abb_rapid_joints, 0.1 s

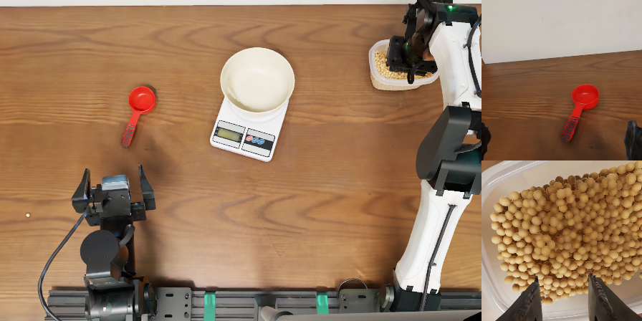R joints -7 138 125 -64 0 4, 523 -313 92, 23 -4 -97, -18 -98 0, 28. L joints 6 1 1 -8 -4 9, 238 289 178, 98 18 -13, 15 -97 -17, 90. Camera 22 43 905, 32 1 -95, 1 -100 -1
T_ROB_R: MoveAbsJ [-7.3,137.7,125.0,-63.6,0.4,3.6], vmax, fine, tool0;
T_ROB_R: g_MoveTo 28.2;
T_ROB_L: MoveAbsJ [6.0,0.9,0.9,-7.5,-3.9,9.5], vmax, fine, tool0;
T_ROB_L: g_MoveTo 89.6;

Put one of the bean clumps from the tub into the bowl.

T_ROB_R: MoveAbsJ [-7.3,138.2,125.4,-64.0,0.1,3.2], vmax, fine, tool0;
T_ROB_R: g_MoveTo 27.5;
